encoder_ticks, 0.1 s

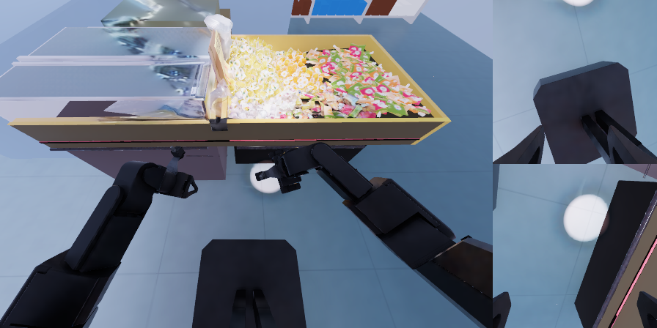R joints -24 22 42 -94 -9 66 74, 482 -103 221, 29 5 -96, 91 29 29, 99. L joints -5 -28 -11 116 41 10 -88, 402 210 265, 16 -32 -93, -24 -93 27, 50. Torso joints 11. Base. Camera 216 25 747, 50 0 -87, 1 -100 1
1774,2297,2526,973,1949,2795,2888,99,1991,1733,1924,3372,2511,2166,1050,50,11,0,0,2048

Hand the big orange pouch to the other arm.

1774,2297,2526,973,1949,2795,2888,99,1991,1733,1924,3372,2511,2166,1050,50,11,10,-2,2047
